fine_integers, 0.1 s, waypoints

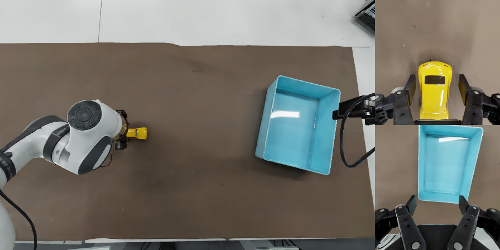R 556 -387 333, 0 3 -100, -15 -99 -3, 75. L 552 235 17, 1 4 -100, 100 4 1, 62. Camera 473 6 758, 15 -2 -99, 1 -100 2
55589,-38705,33324,-31072,2330,93,7511,55219,23492,1738,-21610,-22445,-530,6204

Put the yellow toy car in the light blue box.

55556,-33705,29324,-30555,6432,23,7562,54219,23486,4738,-21836,-22553,11,7559
